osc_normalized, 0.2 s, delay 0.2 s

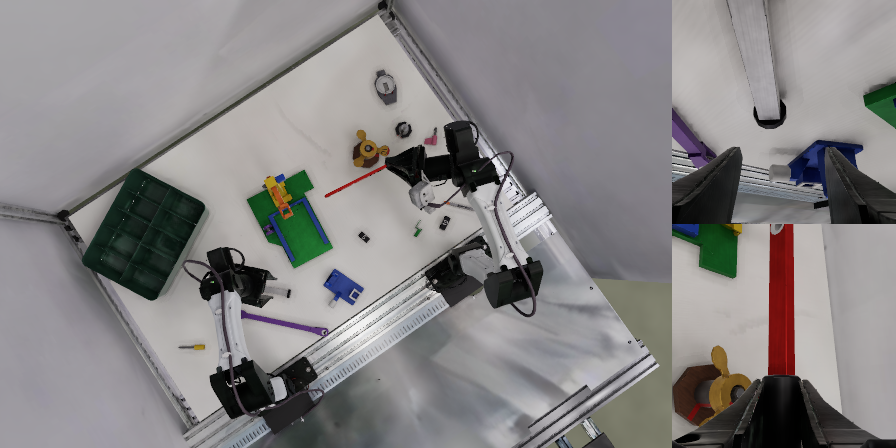R 323 -259 247, 46 81 -36, 70 -8 71, 20. L 251 176 70, -14 -19 -97, 69 -72 5, 45. Camera 205 -15 1425, 6 -4 -100, -56 -83 0

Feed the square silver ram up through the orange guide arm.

[0.000, 0.000, 0.000, 0.000, 0.000, 0.000, 1.00, 0.000, -0.002, -0.002, 0.000, 0.000, 0.000, -0.08]
